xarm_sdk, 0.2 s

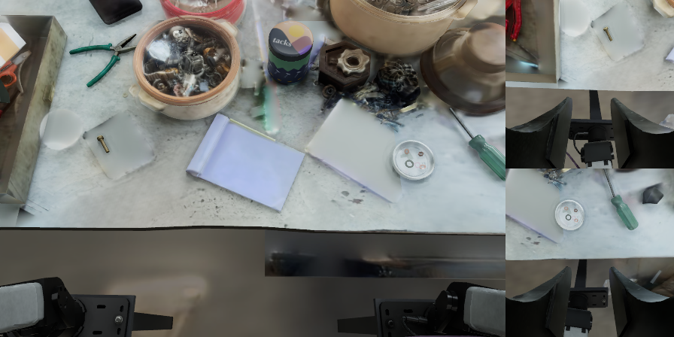R 271 -359 285, 46 -1 -89, -2 -100 0, 42. L 268 351 278, 46 0 -89, 5 -100 2, 42. Camera -7 -4 712, 37 1 -93, 1 -100 -1
right.set_servo_cartesian([271.3, -358.9, 284.7, -179.9, -27.1, -1.3])
right.set_gripper_position(407)
left.set_servo_cartesian([268.4, 351.4, 277.6, 178.5, -27.1, 3.3])
left.set_gripper_position(407)

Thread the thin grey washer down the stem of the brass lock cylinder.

right.set_servo_cartesian([276.6, -344.6, 251.3, -180.0, -33.7, 3.7])
right.set_gripper_position(254)
left.set_servo_cartesian([283.6, 341.1, 247.5, 180.0, -40.3, 10.0])
left.set_gripper_position(308)
